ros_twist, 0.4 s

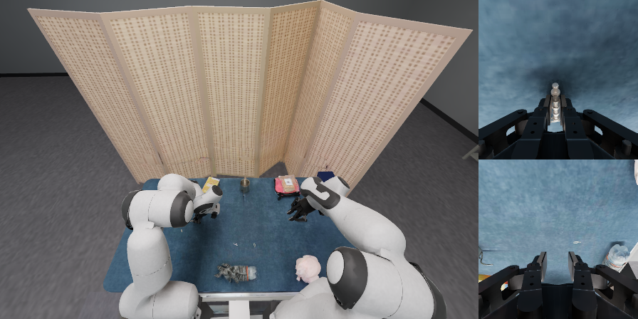R 410 -269 218, -5 51 -86, -100 -10 0, 28. L 452 282 23, -10 48 -87, -99 -9 6, 10. Camera -89 -21 1150, 69 4 -72, 6 -100 0

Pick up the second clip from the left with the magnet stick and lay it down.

right_twist: {linear: {x: 0.000, y: 0.000, z: 0.000}, angular: {x: 0.00, y: 0.00, z: 0.00}}
right_gripper: {position: 0.028}
left_twist: {linear: {x: 0.000, y: 0.000, z: 0.000}, angular: {x: -0.01, y: 0.01, z: -0.01}}
left_gripper: {position: 0.028}
